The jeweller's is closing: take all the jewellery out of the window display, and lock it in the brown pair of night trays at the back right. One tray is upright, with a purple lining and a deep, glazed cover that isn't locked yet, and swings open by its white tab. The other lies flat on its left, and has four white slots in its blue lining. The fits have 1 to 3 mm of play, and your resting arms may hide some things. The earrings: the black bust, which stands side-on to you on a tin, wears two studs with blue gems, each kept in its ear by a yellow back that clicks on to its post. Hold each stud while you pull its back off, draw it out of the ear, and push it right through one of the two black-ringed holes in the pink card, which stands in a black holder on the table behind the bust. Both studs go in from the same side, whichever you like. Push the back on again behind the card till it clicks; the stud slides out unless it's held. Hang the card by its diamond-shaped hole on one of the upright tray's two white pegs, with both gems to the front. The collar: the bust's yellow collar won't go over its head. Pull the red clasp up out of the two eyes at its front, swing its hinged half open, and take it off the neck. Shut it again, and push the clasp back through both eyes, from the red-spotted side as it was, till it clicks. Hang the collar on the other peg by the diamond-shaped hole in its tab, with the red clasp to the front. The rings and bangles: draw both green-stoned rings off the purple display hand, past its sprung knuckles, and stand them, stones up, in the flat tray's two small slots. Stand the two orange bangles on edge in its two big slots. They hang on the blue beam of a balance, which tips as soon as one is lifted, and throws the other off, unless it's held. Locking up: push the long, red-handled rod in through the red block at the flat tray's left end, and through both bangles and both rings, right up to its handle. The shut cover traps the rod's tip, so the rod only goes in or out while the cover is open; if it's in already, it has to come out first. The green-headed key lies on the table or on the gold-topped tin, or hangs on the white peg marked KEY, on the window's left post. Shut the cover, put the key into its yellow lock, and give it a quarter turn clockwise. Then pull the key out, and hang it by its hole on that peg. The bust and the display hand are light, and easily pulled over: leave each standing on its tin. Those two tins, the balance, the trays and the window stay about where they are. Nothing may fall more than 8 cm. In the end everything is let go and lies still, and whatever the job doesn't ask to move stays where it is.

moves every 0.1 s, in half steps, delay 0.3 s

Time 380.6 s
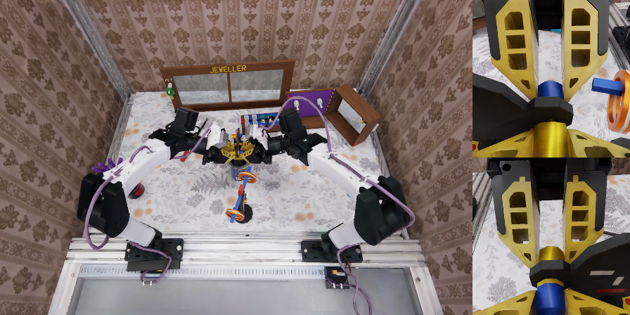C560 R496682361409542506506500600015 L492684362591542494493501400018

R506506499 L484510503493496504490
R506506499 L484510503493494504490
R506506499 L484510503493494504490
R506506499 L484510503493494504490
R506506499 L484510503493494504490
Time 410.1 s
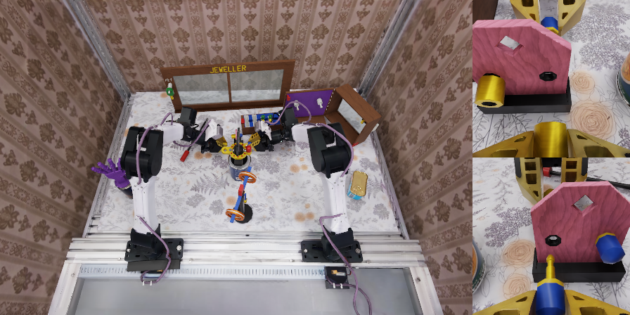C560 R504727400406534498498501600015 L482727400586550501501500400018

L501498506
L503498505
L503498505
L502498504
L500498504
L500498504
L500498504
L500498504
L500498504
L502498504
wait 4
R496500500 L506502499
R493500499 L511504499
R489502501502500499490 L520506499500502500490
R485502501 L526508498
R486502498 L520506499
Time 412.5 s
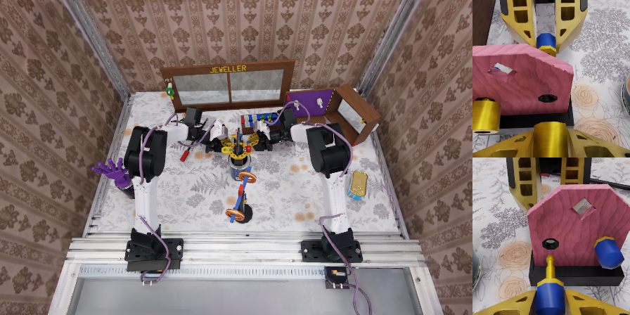C560 R503727400406535498498500600015 L486727400586551500500501400018

R493502499 L513504503
R493502499 L510502502
R495500498 L510502502
R495500498 L508500503
R495500498 L504502505
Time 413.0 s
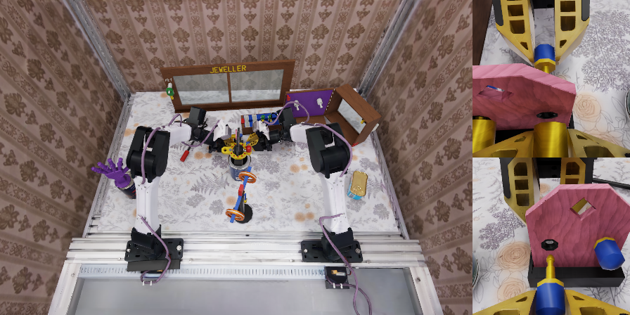C560 R502728401407536498498500600015 L490728399586551500499501400018

R495500498 L502502504
R495500498 L500502504
R495500498
R495500498
R495500498
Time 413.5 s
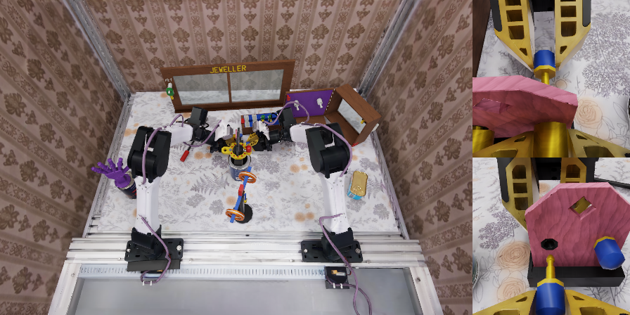C560 R502728401407536498498500600015 L491728399586551500499501400018

hold
hold
hold
hold
hold
R497500499
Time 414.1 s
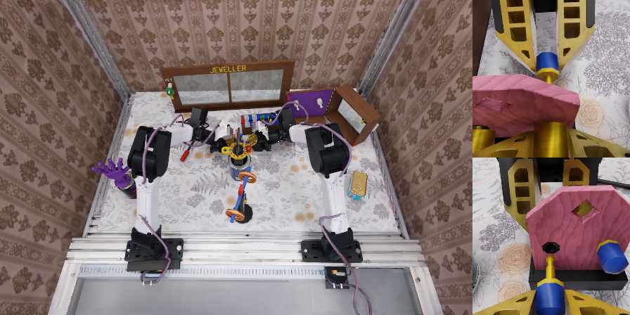C560 R502728400407536498498500600015 L491728400586551500499501400018

hold
R493500499
R488500499501500497490
R486500498
R484500499
R483498502
R500500500500500500490
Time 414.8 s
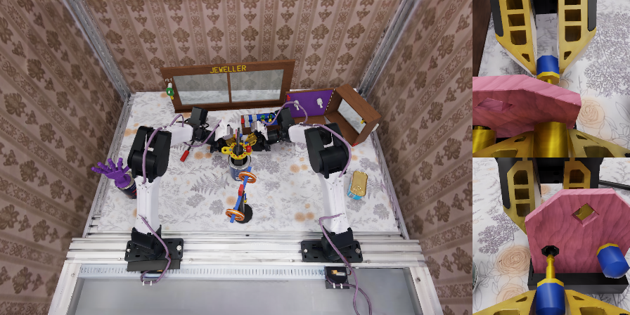C560 R501728400407536498498500600015 L491728400586551500499502400018

hold
hold
hold
R503500501 L500498500501500497490
R508498503501500502490 L498494501500500496490
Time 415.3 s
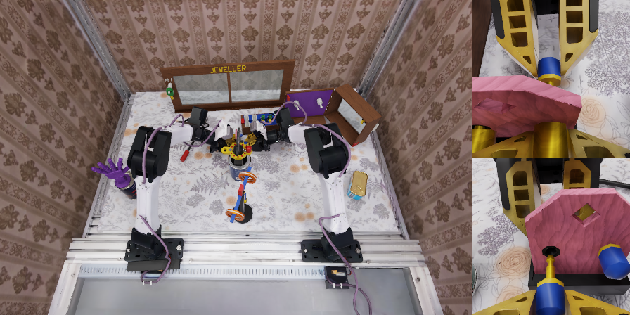C560 R500728400407536498499501600015 L491728400586552501500502400018

R510496502 L498496501
R510494502500500504490 L498496501
R507494501 L499496498
R507494501 L499496498
R506494499 L501496497
R506494499 L501496497
R506496499 L501496497
R506494499 L499496498
R506496499 L499496498
R506496499 L501496497
R506496499 L500496496
R506494499 L500496496
R506496499 L500496496
R506496499 L500496496
R506496499 L500498496
R506496499 L499498494
R505496497 L501498493
R504496498 L501498493
R504496498 L501498493
R504496498 L501498493
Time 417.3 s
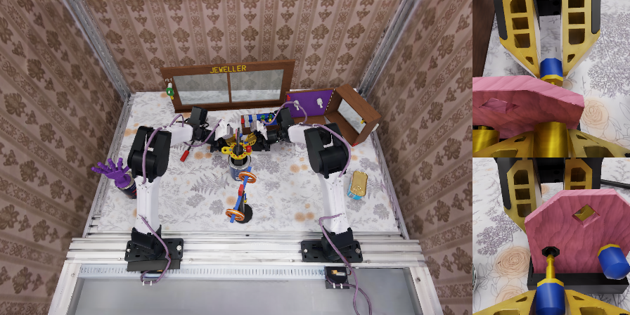C560 R500728401407536499499501600015 L491728401586551501500503400018

R504496498 L500500491
R504496498 L499498494
R504498498 L498500492
R504498498 L498500492
R504498498 L500500491
R504498498 L500500491
R504498498 L500500491
L498500492
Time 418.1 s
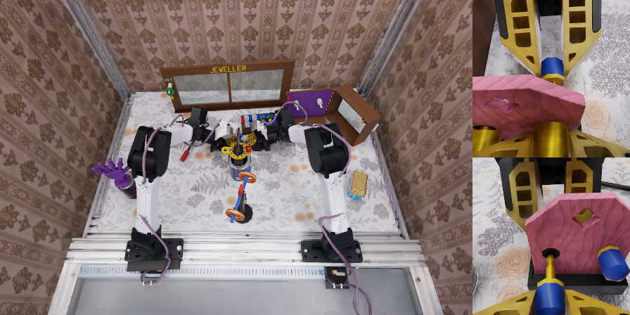C560 R501727401406535498499501600015 L491728401586551502500503400018

L498500492
L500500491
L500500491
L500500491
L497500490496502497490
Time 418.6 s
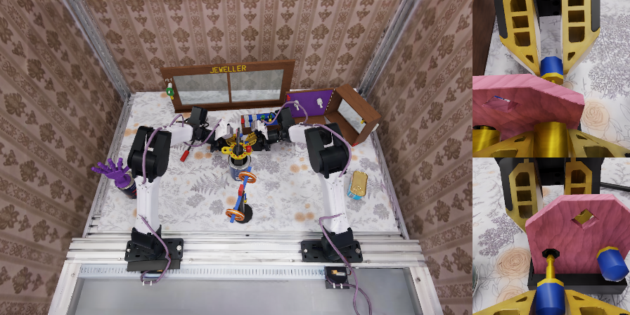C560 R501727401406535498498501600015 L491728401586551501500503400018

L497500490
L499502489
L497502490
L497502490
L498502492
L498502492
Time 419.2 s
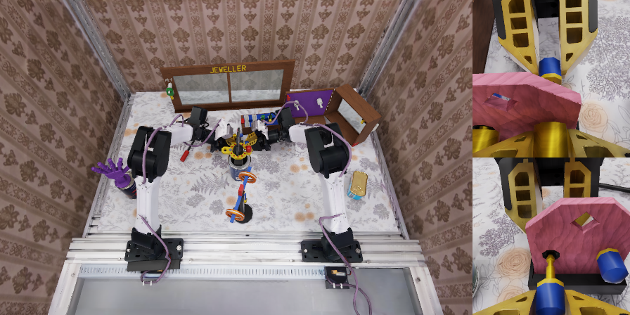C560 R501727401406534498498501600015 L491727400587550501499503400018

L498502492
L498502492
L498502492
L497502495
L498500496
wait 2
R496502497 L497498499
R494502496 L498498501
R489502496
R483500497
R482498500499500498490
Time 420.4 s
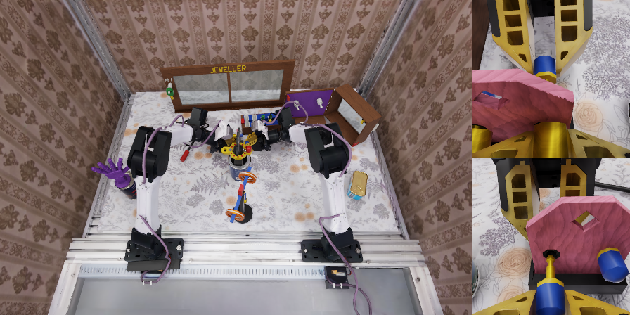C560 R501727400406534498498501600015 L491728399587549500499501400018

R479498499
R475498499
R473498500
R471498501500500496490
R471500501
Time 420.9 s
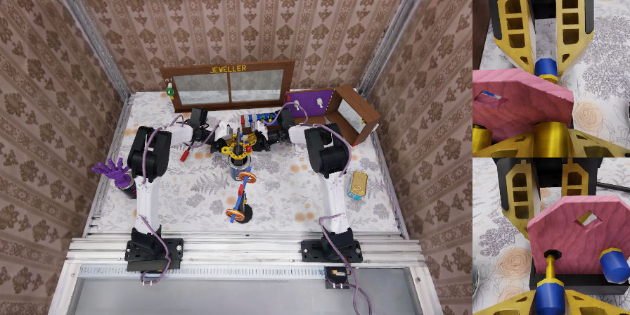C560 R501727400406534498498501600015 L491728399587549500499501400018

R471500501
R471500501
R473500500
R500500500500500500490 L500500500
hold
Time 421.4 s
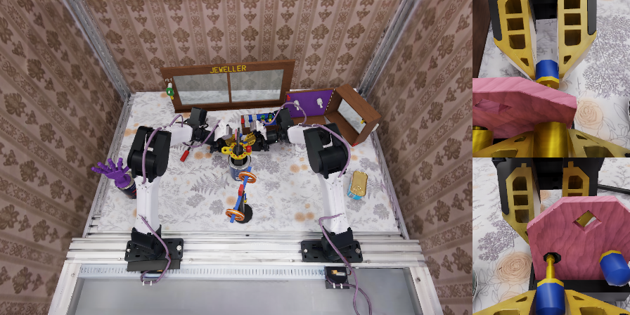C560 R499727400406534498499501600015 L491728400587549500499501400018

hold
R494500496
R494500496
R495500498 L502500499
R493500499 L503500501
R488500499
R487500500 L504498503
R484500499501500497490 L504498503
R480500501 L502500504
R478500500 L502500504
R479500502 L502498504
R477500503 L502500504
R479500502 L502498504
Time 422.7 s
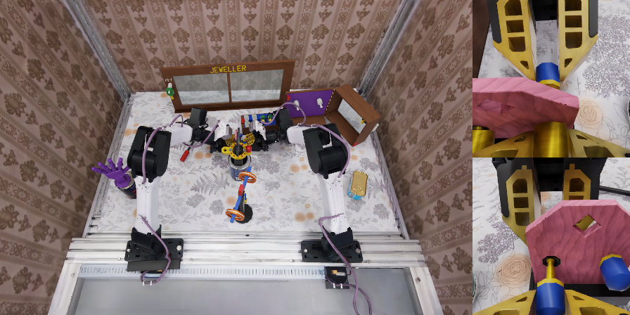C560 R499727400406534498498501600015 L491728400587549500499501400018

R480500501 L502500504
R481502503 L503498505
R481502503 L503500505
R481502503 L503498505
R483502502 L503498505
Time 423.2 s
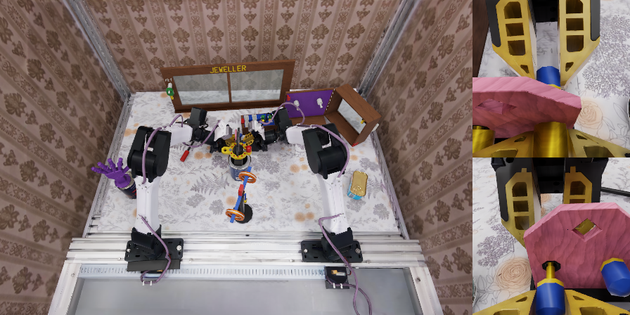C560 R498727400406534498498501600015 L491728400587549500499501400018

R484502503 L502500504
R486502503 L502500504
R486502503 L502500504
R486502503 L500500504
R486502503 L502500504
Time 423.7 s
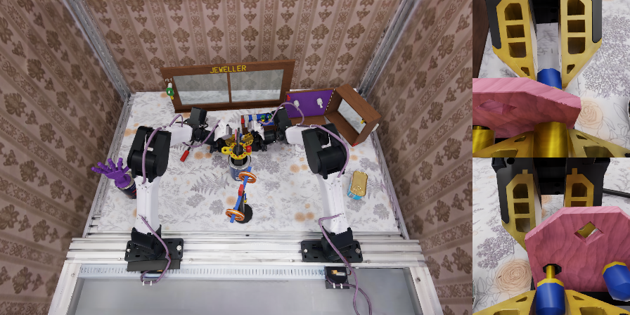C560 R497727400406534498498501600015 L491728400587549500499501400018

R486502503 L502500504
R486502503 L502500504
R488502503 L503500505
R490502503 L503498505
R495502503 L504498505
L504498505
L504498505
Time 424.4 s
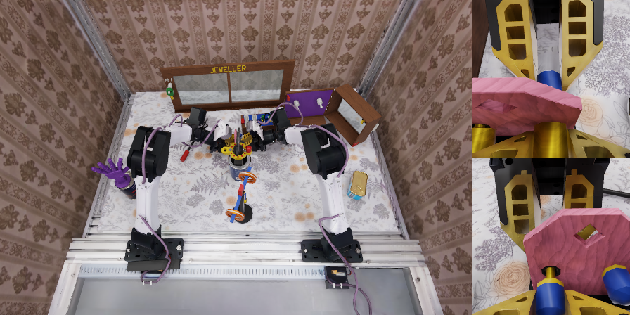C560 R496727400406535498498501600015 L490728400587550500500500400018

L504498505
L504498505
L504498505
L504498505
L504498505
L504498503
L504498503
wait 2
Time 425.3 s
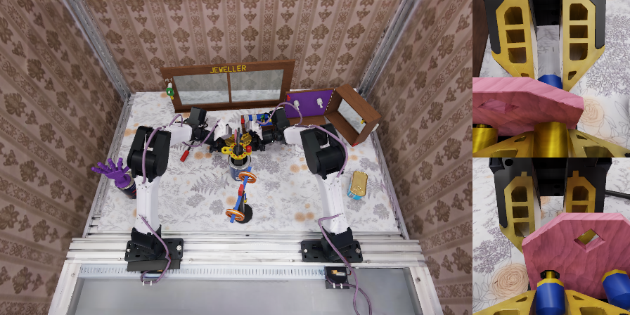C560 R495727400406535498498500600015 L490728400587550500500500400018

R499500498
L504498500
R496498497 L506498499
R496498495 L508498498
R495496494500500500490 L510498497
R493494495501498502490 L512498497
R492492493 L513498496504502498490
R492492493 L512496497
R495490494502498504490 L510496497
R495490494 L508496498
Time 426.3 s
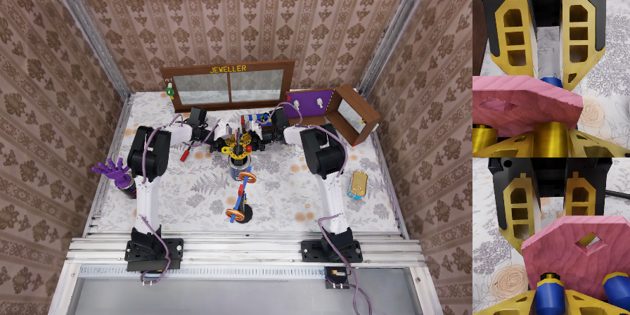C560 R495727400406535498498501600015 L491728400587550500499501400018

R496490495 L508496498
R496490495 L508496498
R496490495504496503490 L508496498
R497490495504496503490 L508498498
R497490495504496503490 L508498498
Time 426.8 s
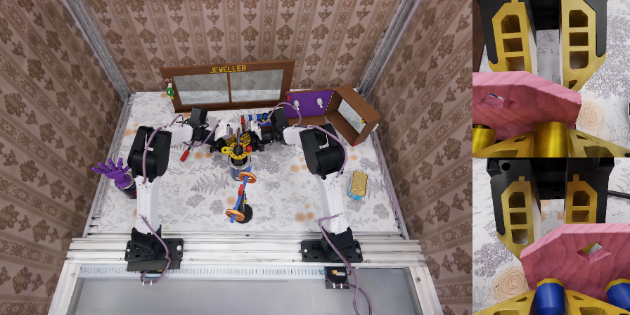C560 R495727400406535498498502600015 L491728400587550500499501400018

R496490493 L508498498
R496490493502496504490 L507498496
R496490493502496504490 L507498496
R496490493502496504490 L505496497
R496490493502496504490 L507496496
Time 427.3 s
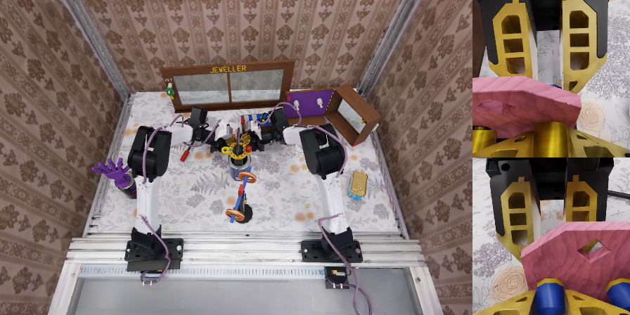C560 R495727400406535498499502600015 L491728400587549500500501400018

R496490493502496504490 L507496496
R496490493502496504490 L505496497
R496490493502496504490 L507498496
R496490493 L507496496
R496490493 L507496496
R496492493 L507496496
R497492495 L507496496
R497492495 L507496496
R497492495 L505496497
R500492496 L505498497
R504494498501500502490 L501498497
R507496501 L499498498500500500490
R509498505500502500490 L497500499
R512500505 L495500498
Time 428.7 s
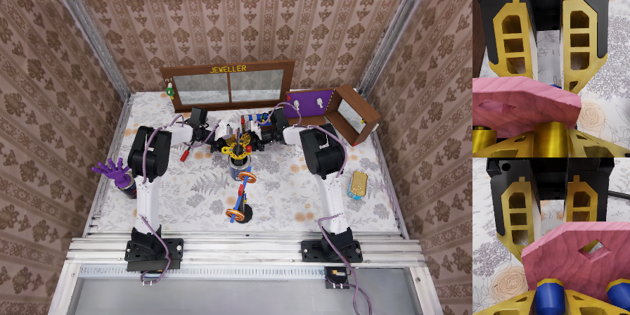C560 R495727400406535498498501600015 L491728400587549500500501400018

R512502507499504498490 L495502498498498501490
R516504510499506498490 L492502497
R516504510499506498490 L492502497
R516506510498506496490 L492502497
R516506510498506496490 L491502495
R516506510498506496490 L491502495
R516504510499506498490 L492502497
R516504510499506498490 L492502497
R516504510499506498490 L492502497
